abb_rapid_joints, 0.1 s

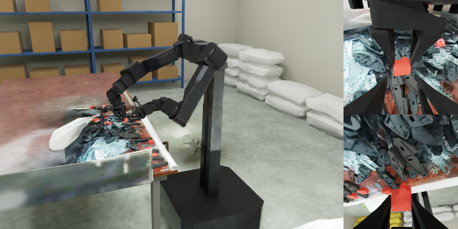R joints -65 12 84 -64 -106 -74 70, 576 -67 132, -31 15 -94, -42 -91 0, 29. L joints 39 -16 -91 100 48 62 -21, 531 -47 139, 79 -37 -50, -42 -91 0, 47. Torso joints 51. Base. Camera 861 1682 796, -31 -89 -34, -95 32 0
T_ROB_R: MoveAbsJ [-65.0,12.4,84.0,-64.0,-106.5,-73.8,70.2], vmax, fine, tool0;
T_ROB_R: g_MoveTo 28.7;
T_ROB_L: MoveAbsJ [39.4,-15.8,-90.6,100.4,47.5,61.6,-20.6], vmax, fine, tool0;
T_ROB_L: g_MoveTo 46.7;
Set_torso [51.4];
Set_base [0.0,0.0,0.0];

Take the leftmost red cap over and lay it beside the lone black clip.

T_ROB_R: g_MoveTo 24.3;
T_ROB_L: MoveAbsJ [39.2,-15.2,-90.0,98.6,48.1,60.4,-19.8], vmax, fine, tool0;
T_ROB_L: g_MoveTo 48.3;
